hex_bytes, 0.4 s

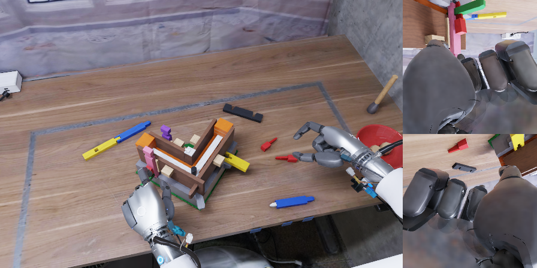R 251 707 442, -68 69 23, -22 11 -97, 38, tips -33 -134 248, -32 -182 251, -8 -135 151, 11 -139 143, 32 -146 135. L -113 725 356, 1 61 79, -80 -47 37, 26, tips -21 150 239, -20 183 240, 0 141 147, 18 144 139, 35 150 128. Camera 883, 0 83 56, 100 0 0

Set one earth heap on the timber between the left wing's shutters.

9A76F869975F948754942800800800800800800800800800800800800800800800800800800800800800BDD800800800800800800800800800800800800800800800
